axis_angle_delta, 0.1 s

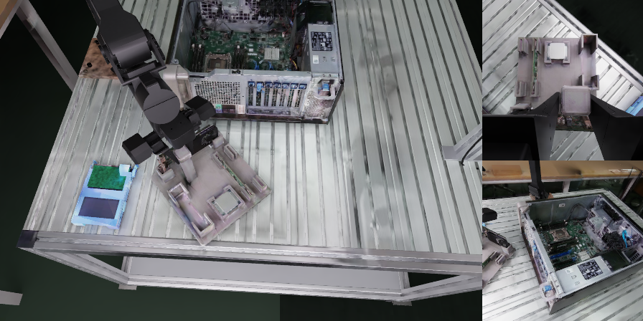R 398 -117 142, 41 -6 -91, -15 -99 0, 27. Camera 710 -277 749, -31 34 -89, 74 67 0

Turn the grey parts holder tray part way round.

position: 0.2 -1.5 0.4; rotation: -0.03 -0.05 1.00 12.1; gripper: 0.0
